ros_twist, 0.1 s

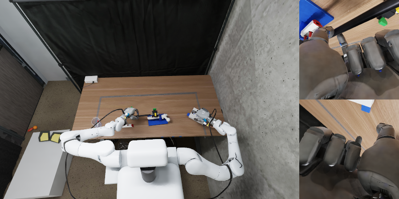R 424 -414 139, 37 12 -92, -89 -25 -39, 40, tips -65 -138 233, -61 -187 234, -30 -144 134, -9 -147 131, 10 -154 123. L 455 86 128, 2 -39 -92, 100 6 0, 10, tips -56 158 220, -56 177 222, -30 153 127, -9 155 123, 10 161 115. Camera -190 -2 1392, 54 -2 -84, -5 -100 -1

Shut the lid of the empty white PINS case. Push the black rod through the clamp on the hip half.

right_twist: {linear: {x: 0.032, y: 0.068, z: 0.034}, angular: {x: -0.10, y: -0.04, z: 0.35}}
right_gripper: {position: 0.043}
right_thumb: {thumb_x: 0.000, thumb_y: 0.000, thumb_z: 0.000}
right_index: {index_x: 0.000, index_y: 0.000, index_z: 0.000}
right_middle: {middle_x: 0.000, middle_y: 0.000, middle_z: 0.000}
right_ring: {ring_x: 0.000, ring_y: 0.000, ring_z: 0.000}
right_little: {little_x: 0.000, little_y: 0.000, little_z: 0.000}
left_twist: {linear: {x: 0.050, y: -0.007, z: -0.007}, angular: {x: 0.00, y: 0.00, z: 0.00}}
left_gripper: {position: 0.000}
left_thumb: {thumb_x: 0.000, thumb_y: 0.000, thumb_z: 0.000}
left_index: {index_x: 0.000, index_y: 0.000, index_z: 0.000}
left_middle: {middle_x: 0.000, middle_y: 0.000, middle_z: 0.000}
left_ring: {ring_x: 0.000, ring_y: 0.000, ring_z: 0.000}
left_little: {little_x: 0.000, little_y: 0.000, little_z: 0.000}
